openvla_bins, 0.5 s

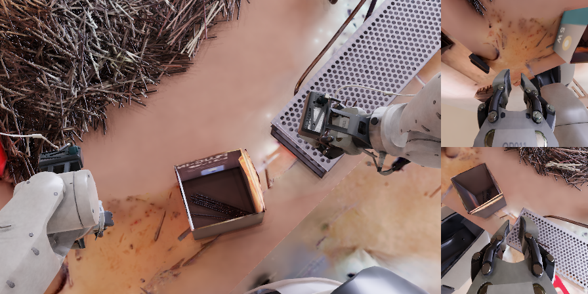R 148 -27 1249, -72 -1 70, 26 -93 25, 17. L -216 136 1190, 0 25 97, 98 -20 5, 19. Camera 1383, 0 -25 -97

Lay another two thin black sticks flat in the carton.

175 106 134 133 105 132 37 128 128 128 128 128 128 41
